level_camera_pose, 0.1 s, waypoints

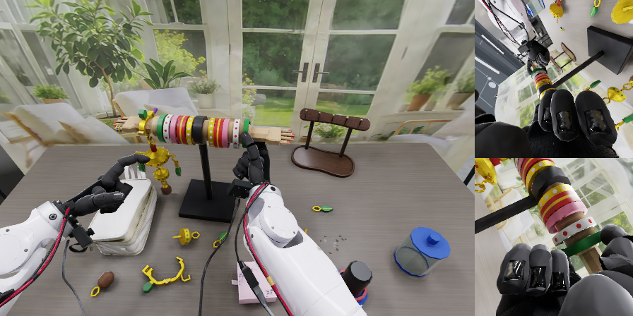R 1 406 500, -47 -68 57, -12 -59 -80, 68, tips -43 -107 210, -29 -193 207, -10 -117 108, 4 -115 106, 15 -113 96. L -214 433 352, 99 -4 -13, 13 8 99, 93, tips -66 102 194, -46 217 193, -8 129 111, 4 125 96, 20 119 86. Camera 690, -1 68 73, 100 1 0
R500601375453432557488441420068t500500500i500500500m500500500r500500500l500500500 L447608338599496487513508599093t500500500i500500500m500500500r500500500l500500500

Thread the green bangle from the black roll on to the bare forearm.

R494601376453432556489441420089t496503499i496495500 L446608338599496487513508599093
